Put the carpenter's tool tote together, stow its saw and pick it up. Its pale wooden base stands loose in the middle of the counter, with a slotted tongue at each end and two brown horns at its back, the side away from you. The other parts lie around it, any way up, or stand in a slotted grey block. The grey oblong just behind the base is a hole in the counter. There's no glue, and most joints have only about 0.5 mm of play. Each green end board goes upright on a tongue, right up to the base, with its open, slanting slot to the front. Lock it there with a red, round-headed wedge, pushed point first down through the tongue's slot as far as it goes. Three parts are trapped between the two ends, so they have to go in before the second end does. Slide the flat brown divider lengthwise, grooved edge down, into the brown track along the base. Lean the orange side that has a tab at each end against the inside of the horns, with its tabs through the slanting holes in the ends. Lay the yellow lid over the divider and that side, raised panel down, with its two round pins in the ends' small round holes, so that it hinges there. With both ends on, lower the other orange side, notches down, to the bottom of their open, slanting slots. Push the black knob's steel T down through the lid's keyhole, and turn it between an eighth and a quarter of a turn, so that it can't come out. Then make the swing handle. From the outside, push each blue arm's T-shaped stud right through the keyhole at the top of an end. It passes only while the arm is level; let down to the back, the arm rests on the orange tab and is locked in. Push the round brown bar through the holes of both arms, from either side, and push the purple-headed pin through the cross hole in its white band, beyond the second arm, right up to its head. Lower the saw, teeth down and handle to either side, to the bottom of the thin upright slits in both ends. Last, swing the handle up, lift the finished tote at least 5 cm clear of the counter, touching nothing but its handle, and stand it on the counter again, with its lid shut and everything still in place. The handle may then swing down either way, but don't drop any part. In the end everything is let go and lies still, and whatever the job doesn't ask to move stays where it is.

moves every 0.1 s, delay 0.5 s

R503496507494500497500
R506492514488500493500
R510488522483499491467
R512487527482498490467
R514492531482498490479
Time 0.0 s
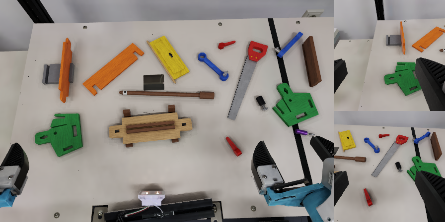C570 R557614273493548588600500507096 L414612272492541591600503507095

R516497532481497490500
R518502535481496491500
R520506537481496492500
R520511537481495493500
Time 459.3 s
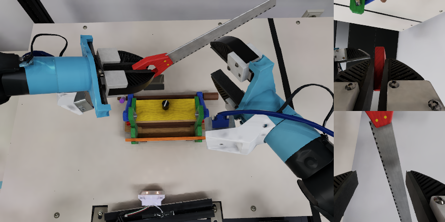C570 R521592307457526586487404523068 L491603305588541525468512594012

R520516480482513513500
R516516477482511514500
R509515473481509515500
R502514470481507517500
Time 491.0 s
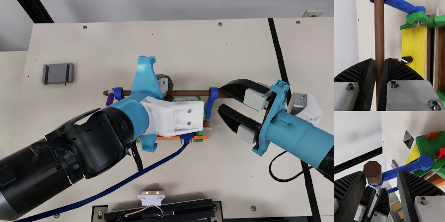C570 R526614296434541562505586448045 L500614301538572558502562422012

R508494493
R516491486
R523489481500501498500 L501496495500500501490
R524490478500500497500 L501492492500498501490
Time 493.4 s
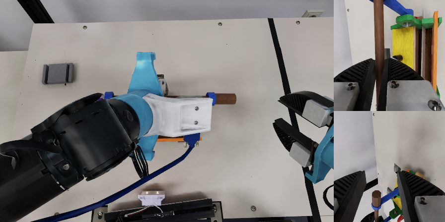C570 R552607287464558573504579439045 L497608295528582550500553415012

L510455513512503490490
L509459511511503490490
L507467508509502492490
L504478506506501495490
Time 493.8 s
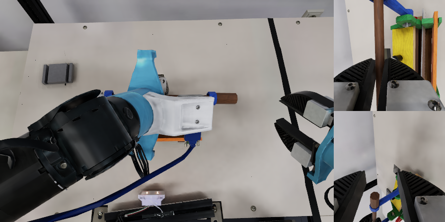C570 R552607287465559573505579439045 L497607295528582550499552415012

L502491503503501498490
hold
L500503499
L500503499
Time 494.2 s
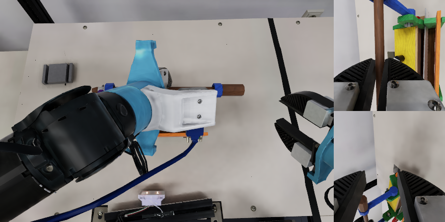C570 R552607287465559573505579439045 L499600297533577554501557418012

L500503499
hold
hold
hold
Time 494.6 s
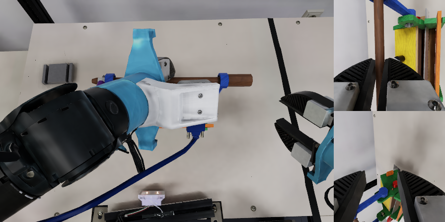C570 R552607287465559573506579439045 L500595298536573558502561421012

hold
hold
hold
hold
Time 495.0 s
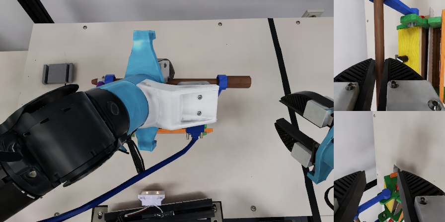C570 R552607287465559573506579439045 L500596298535574557501561421012

hold
hold
hold
hold
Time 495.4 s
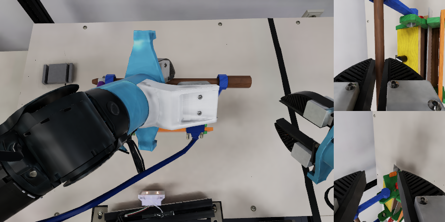C570 R552607287465559573506579439045 L500596298536574557501561421012

hold
hold
hold
hold
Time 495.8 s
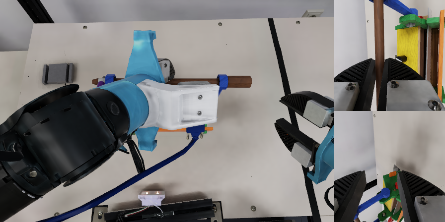C570 R552607287465559573506579439045 L500596298536574557501561421012

hold
hold
hold
hold
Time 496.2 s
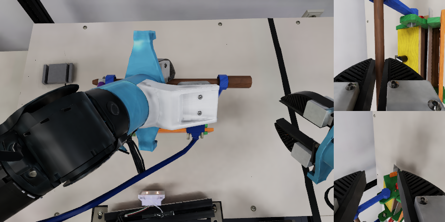C570 R552607287465559573506579439045 L500596298536574557501561421012

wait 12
L500509501
L500519501
L501527501
L502530501
L501528502
L501524503
L502517504
L502513503
L502510503
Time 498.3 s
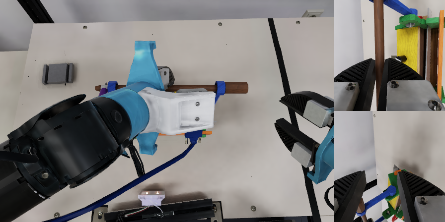C570 R552607287465559573506579439045 L500602297536574556502560420012

L502508503
L501508502
L501508502
L501508502
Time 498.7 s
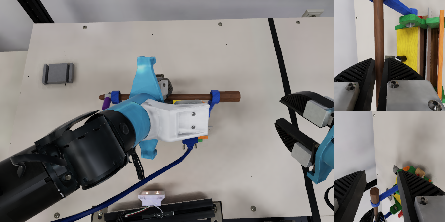C570 R552607287465559573506579439045 L500611297535575556502560420012

L501509502
L501510502
L500511502
L500510501
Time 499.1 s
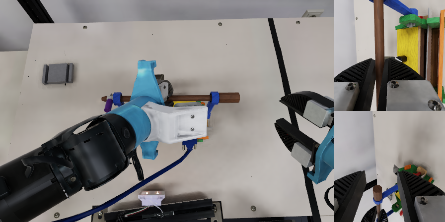C570 R552607287465559573506579439045 L500613297536574557502560420012

L500510500
L499510499
L499510500
L499510500
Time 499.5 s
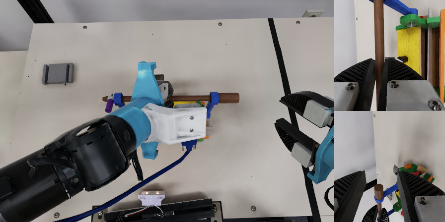C570 R552607287465559573506579439045 L500614298537573558502562421012

L499509499
L499508499
L499508499
L499507499
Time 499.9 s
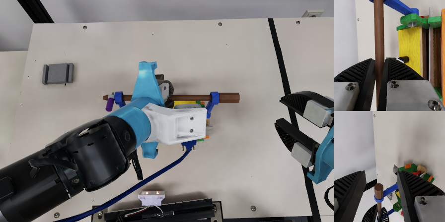C570 R552607287465559573506579439045 L500614298537572558501562422012

L499507499
L499506499
L499506499
L499506499
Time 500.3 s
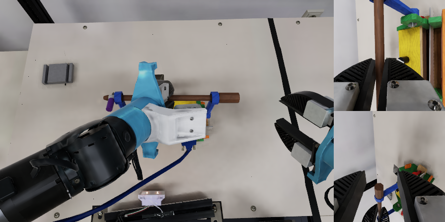C570 R552607287465559573506579439045 L500614298537572558502562422012

L499505499
L499505499
L498505499
L498505499
L498505499
L499504499
L499504499
L498504499
L499504499
L499504499
L499503499
L499503499
L499502502499498501490
L499501505498497501490
L499500505498496501490
L498500506498497501490
L497501507
L497500506
L498501506498500501490
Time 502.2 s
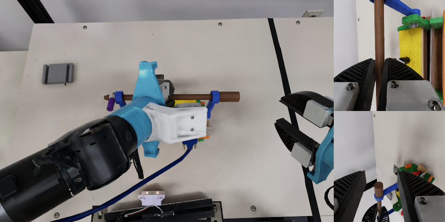C570 R552607287465559573506579439045 L501614299537572559503562422012

L498501507
L499501506
L499501505498501501490
L499501506
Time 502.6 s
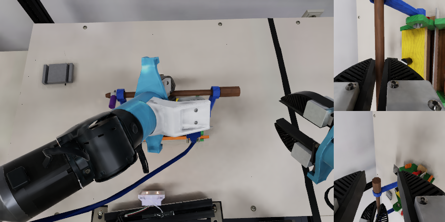C570 R552607287465559573506579439045 L501614301535573559505561421012

L499501505
L499502505498501500490
L499502506
L500502505
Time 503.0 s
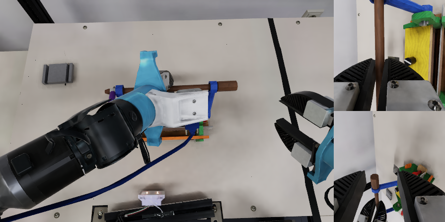C570 R552607287465559573506579439045 L500615304534574558506560420012

L500502505498502500490
L500502506
L500502505
L501503505498501501490
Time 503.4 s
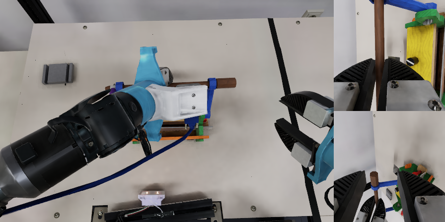C570 R552607287465559573506579439045 L500616306534575557506559419012

L500503506
L500502505
L499502504498501500490
L499502504
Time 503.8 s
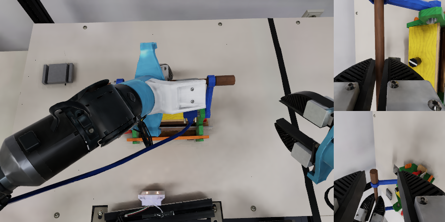C570 R552607287465559573506579439045 L500617308535576555506557418012

L499502504
L500503504498502500490
L500503505
L500503504
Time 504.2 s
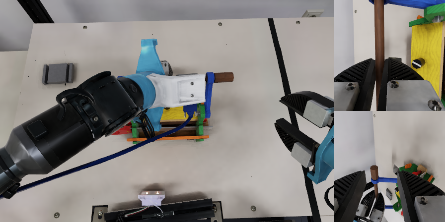C570 R552607287465559573506579439045 L500619311534577554506556417012

L500503503
L500503504499501500490
L500502503
L500503503498501500490
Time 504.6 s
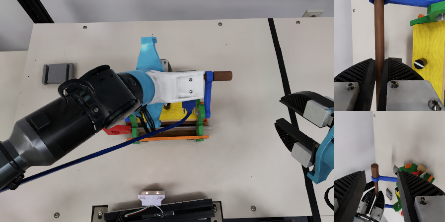C570 R552607287465559573506579439045 L500621312534578553506554416012

L500503503
L500503503
L500503503498502500490
L501503503
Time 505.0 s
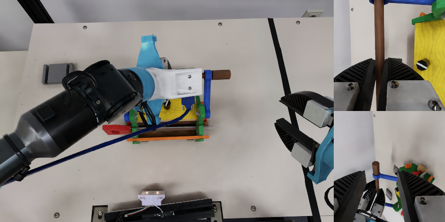C570 R552607287465559573506579439045 L500623314535578552506553416012

L501503502
L500502502499501500490
L500502503
L500502502499502500490
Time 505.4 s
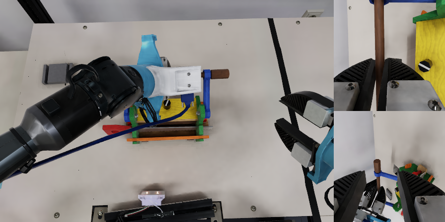C570 R552607287465559573506579439045 L500625316535579550506552415012

L501503502
L501503502499502500490
L501502502
hold
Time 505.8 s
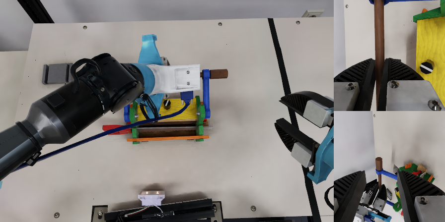C570 R552607287465559573506579439045 L499627317535580549506550414012

L501496500
L501494500
L501494500
L500495500
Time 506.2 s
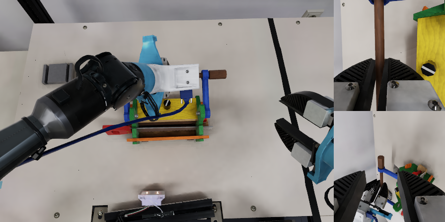C570 R552607287465559573506579439045 L499630318535581547506548413012

L499496500
L499496500
L499496500
L499497500
